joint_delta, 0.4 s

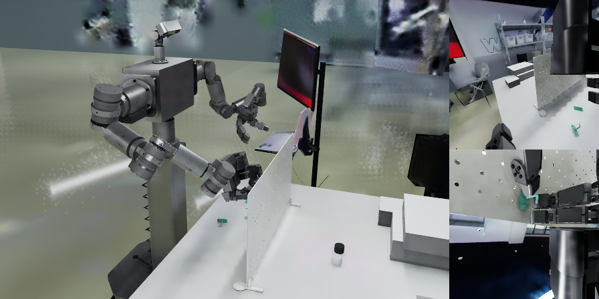R joints 166 -69 -32 48 -155 -67 -53, 496 -141 324, 98 15 14, 20 -79 -58, 13, tips -109 -57 137, -101 -70 134, -77 -84 132, -51 -80 42, -35 -101 42. L joints -92 -60 -142 82 -97 -146 -18, 338 444 340, 92 0 -39, 14 -94 32, 168, tips -105 4 160, -204 187 112, -182 211 113, -47 84 41, -29 104 40. Camera 898 -1679 1015, -32 88 -34, 94 34 0

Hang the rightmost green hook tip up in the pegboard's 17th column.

R499497505493496497506498t500500500i500500500r500500500l500500500 Lt500500500i500500500m500500500r500500499l500500499
